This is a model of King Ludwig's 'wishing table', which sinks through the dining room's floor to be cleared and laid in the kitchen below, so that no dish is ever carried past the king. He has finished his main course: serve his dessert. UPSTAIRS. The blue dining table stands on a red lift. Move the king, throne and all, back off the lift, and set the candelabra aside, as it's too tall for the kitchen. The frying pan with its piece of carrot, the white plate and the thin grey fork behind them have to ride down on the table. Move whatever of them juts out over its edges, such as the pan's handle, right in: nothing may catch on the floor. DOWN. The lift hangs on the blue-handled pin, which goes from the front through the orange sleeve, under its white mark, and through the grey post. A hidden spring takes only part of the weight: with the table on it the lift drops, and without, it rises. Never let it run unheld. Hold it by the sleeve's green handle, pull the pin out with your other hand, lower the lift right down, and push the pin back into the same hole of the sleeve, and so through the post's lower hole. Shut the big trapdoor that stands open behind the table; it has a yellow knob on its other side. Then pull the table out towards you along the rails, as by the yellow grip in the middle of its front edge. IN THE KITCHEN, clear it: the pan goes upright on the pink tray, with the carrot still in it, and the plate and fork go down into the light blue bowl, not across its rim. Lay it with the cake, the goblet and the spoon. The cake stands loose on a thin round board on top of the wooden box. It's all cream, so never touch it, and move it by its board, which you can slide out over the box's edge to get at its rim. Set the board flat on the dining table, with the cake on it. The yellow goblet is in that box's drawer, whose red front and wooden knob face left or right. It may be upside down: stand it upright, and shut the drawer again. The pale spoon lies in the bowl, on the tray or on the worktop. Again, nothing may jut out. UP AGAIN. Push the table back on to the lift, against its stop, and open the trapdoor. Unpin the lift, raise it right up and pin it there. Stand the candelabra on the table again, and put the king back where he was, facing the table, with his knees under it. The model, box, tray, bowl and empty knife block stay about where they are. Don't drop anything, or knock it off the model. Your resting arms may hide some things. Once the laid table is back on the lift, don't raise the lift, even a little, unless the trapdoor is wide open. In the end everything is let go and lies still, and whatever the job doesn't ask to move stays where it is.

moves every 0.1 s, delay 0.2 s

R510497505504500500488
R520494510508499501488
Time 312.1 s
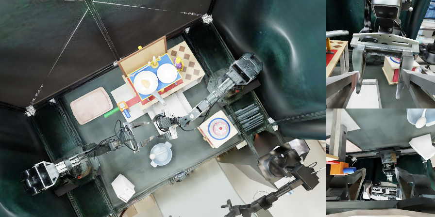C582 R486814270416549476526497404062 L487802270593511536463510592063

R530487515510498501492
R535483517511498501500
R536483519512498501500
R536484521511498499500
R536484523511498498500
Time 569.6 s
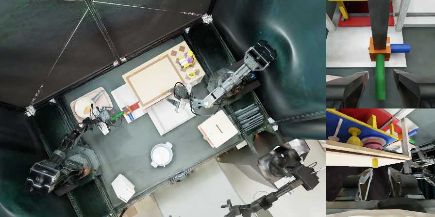C582 R503813315417547529464494407032 L435845292562571535451500587035

R492508508503498498500
R492510503502498498500
R491510500
R491511498
R492512499
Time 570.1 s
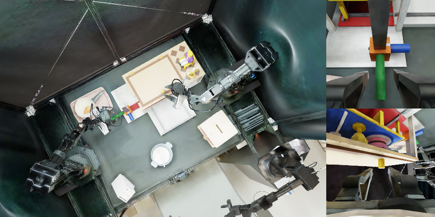C582 R501814320416546529466498406032 L435845292562571535451500587035

R492511498
R491511498
R493510498
R495508497
R496507497
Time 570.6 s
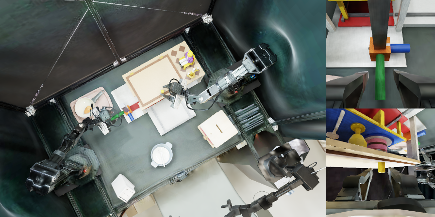C582 R498817321416546529466498406032 L435845292562571535451500587035

R497506496
R497506497
R497506497
R498505497
R498503497
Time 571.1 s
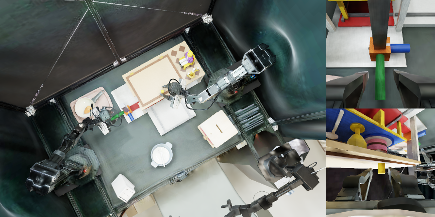C582 R498817321416546529467499406032 L435845292562571535451500587035

R498501497
R499500498
R499500498
hold
hold
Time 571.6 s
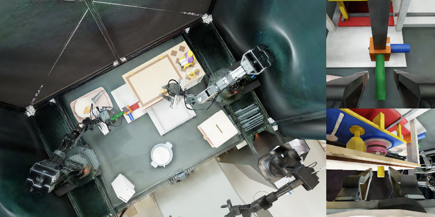C582 R497819321417547529467499406032 L435845292562571535451500587035

hold
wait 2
R499498500500500500487
R499497500500500500487
R500498500500501500481
R500498500500500500488
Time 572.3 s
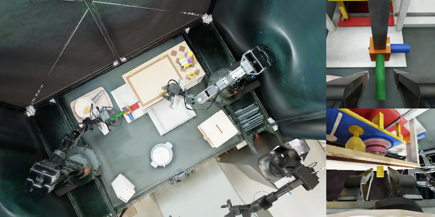C582 R497819320417547529467499406024 L435845292562571535451500587035

R500498499500500500494
R499498500500500501495
R500498500501500501495
hold
hold
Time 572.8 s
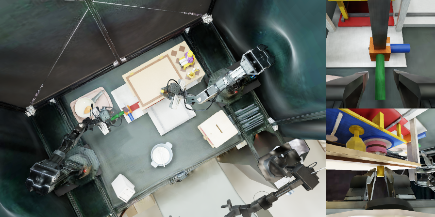C582 R497819321417548529466499406014 L435845292562571535451500587035

hold
R499494500497500499490
R499489501494500497490
R498480503489501496504
R497473504485501495500
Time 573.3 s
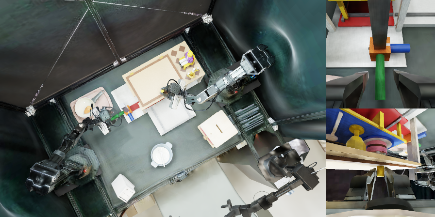C582 R497818321418549529466498406014 L435845292562571535451500587035

R495467507481502494490
R493463511478503493490
R491461514476505493504
R489460517474506493500
R487462520474506493490
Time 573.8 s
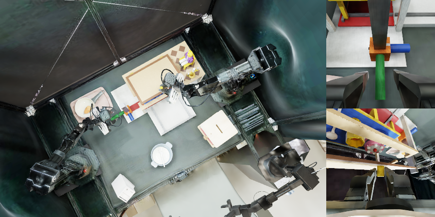C582 R496808323425564518464483408014 L435845292562571535451500587035

R486464522474506493490
R484468525475506492504
R483470526476506491500
R482473529476506491500
R481475530477506491500
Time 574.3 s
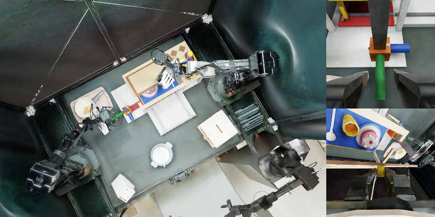C582 R491794331436577498454460420014 L435845292562571535451500587035

R479479532477505491500
R479482533478505491500
R479486534478505491500
R479489533479504491500
R479493532480504491500
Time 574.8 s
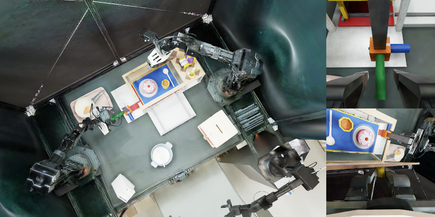C582 R484785343449583476441447440014 L435845292562571535451500587035

R481496529482503492500
R485498522485503494500
R488499517488502496500
R489499514490502497500
R491500512492502497500
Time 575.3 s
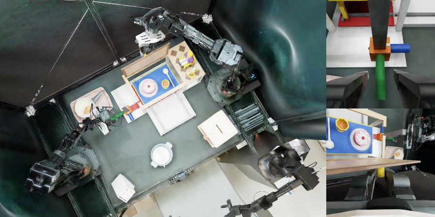C582 R477783356460581457430443457014 L435845292562571535451500587035

R493500510493501498500
R494499507494501499500
R495500506495501499500
R495499506495501499500
R495499506495501499500
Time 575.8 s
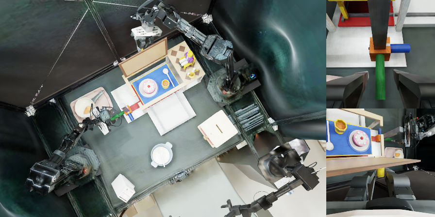C582 R474784361463578450426443464014 L435845292562571535451500587035

R495499505495501499500
R496498503497500500500
R497498501
R497497501
R497498502
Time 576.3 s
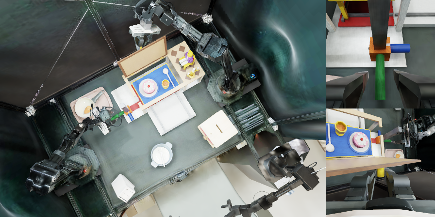C582 R473784362467577446424444467014 L435845292562571535451500587035

R497498502
R497498501
R497498501
R497498501
R497498501
R497498501499501502519 L500508499
R497498501499501502519 L500516499499500501500
R500488508499501503513 L499525498
R504478515499501503500 L499529498
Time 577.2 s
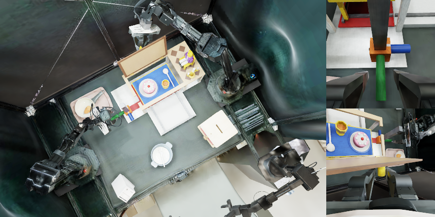C582 R472785363467578446423445467024 L435846292562570535452499587035

R504469517503502504500 L500528497
R502464516506503505500 L500526497
R498460499511504507500 L500517497
R496459487514505508500 L500510496
R496464482512504508500 L500505496
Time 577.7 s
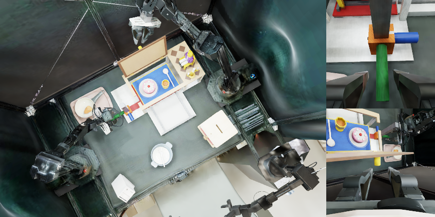C582 R472777369462579451424443468031 L435856293561571536451498587035

R498462470511503507500 L500503496
R500465465510504506500 L500503496
R499466460510504505500 L500503496
R501474469507502504500 L501503496
R502480468506501503500 L501501498
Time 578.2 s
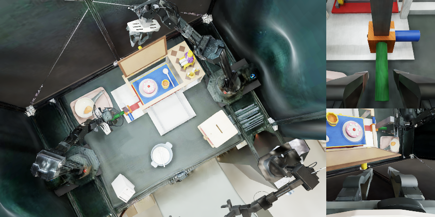C582 R470767360455583467425445464031 L435857292561571535451499587035

R503480467506502503500
R503479459506503502500
R503485465504501501500
R503485467504500502500
R504482467505501504500
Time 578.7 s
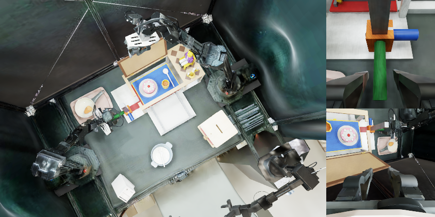C582 R468762346454585475424448462031 L435858292561571535451500587035

R504481459505501504500
R505482465504500504500
R505485467504500504500
R505483467504502505500
R505482460504502506500
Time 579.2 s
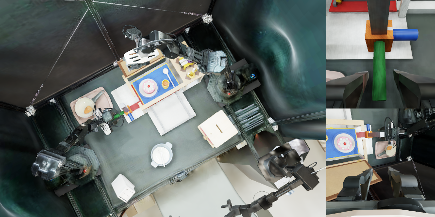C582 R468760332454587480423450460031 L435858292561571535451500587035

R505486467503500505500
R504490468504501504500
R503494468504503503500
R502497461505503503500
R502496469503501503500
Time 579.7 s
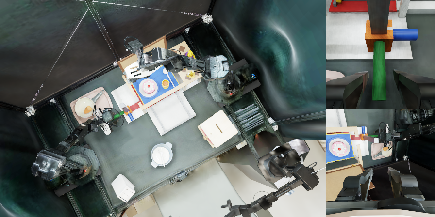C582 R468757318450585487424449459031 L435858292561571535451500587035

R499507474505503500500
R496517479507506498500
R494526473508507497500
R497519476506504498500
R497526484507505496500
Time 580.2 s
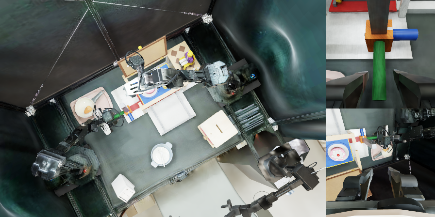C582 R467761305449586497422452460031 L435858292561571535451500587035

R497534491509507494500
R496542492511508493500
R498530492508505495500
R499530492509504496500
R499534496511505496500
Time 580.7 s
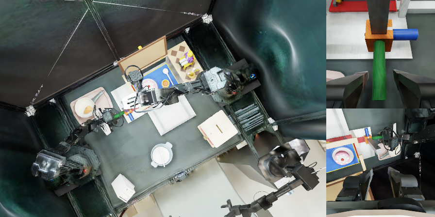C582 R465773298455589511415462463031 L435858292561571535451500587035

R498541494513506495500
R499530495509504497500
R499530495510503497500
R498533496512504498500
R498540494514504497500
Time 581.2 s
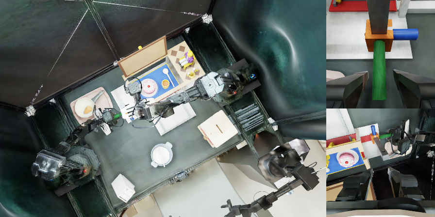C582 R464787296462589526411472464031 L435858292561571535451500587035

R500529495510503498500
R500528495511502499500
R498532497513503500500
R498538495515502500500
R500527495511501500500
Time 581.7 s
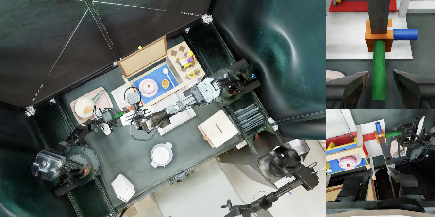C582 R463802294467584542408481465031 L435858292561571535451500587035

R499526495511500501500
R498530497513501502500
R498537496515501502500
R499525496511500502500
R499525495511499502500
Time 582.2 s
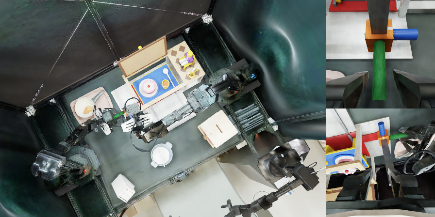C582 R461817291468575557407487464031 L435858292561571535451500587035

R498528496513498503500
R498536495515498503500
R500524495511498503500
R499524494511497504500
R497527495512497505500
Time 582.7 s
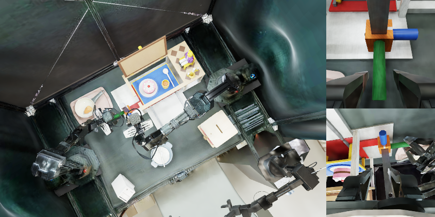C582 R460832289465564569408491461031 L435858292561571535451500587035

R497534495514496505500
R499523495511497503500
R498523495511496504500
R497522495511495506500
R497517495509495506500
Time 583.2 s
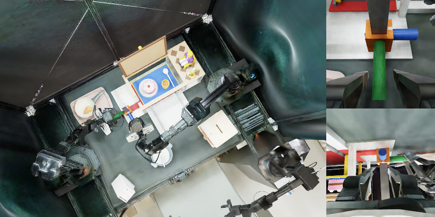C582 R459846287459550576411495455031 L435858292561571535451500587035

R496512500506497504500
R494510505503498503500
R493508508502499502500
R494503508
R494500511
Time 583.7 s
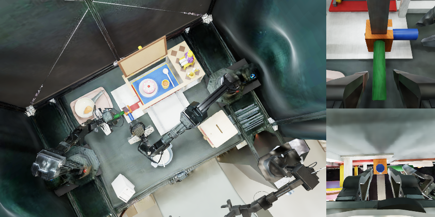C582 R458856286453541578414495450031 L435858292561571535451500587035

R495498511
R494498511
R495497512
R495498512
R495499511
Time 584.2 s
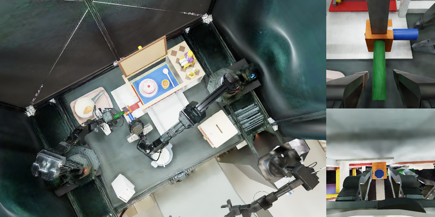C582 R456858288452541578414495450031 L435858292561571535451500587035

R496496509
R498496507
R499495505
R500494504
R499494504
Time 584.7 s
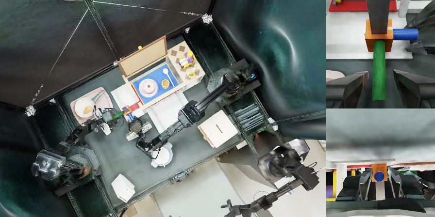C582 R454859290452541578414495450031 L435858292561571535451500587035

R499494504
R499494504
R499493502
R499494501
R499494500
R499495500
